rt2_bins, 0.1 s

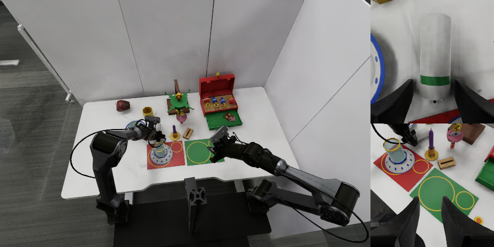R 195 -120 212, 52 49 -70, 68 -73 0, 29. L 374 158 18, 36 -8 -93, -23 -97 0, 52. Camera -181 10 975, 55 -2 -84, -7 -100 -1

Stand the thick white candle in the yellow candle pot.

0 128 128 128 128 128 128 179 128 128 128 128 128 128 121
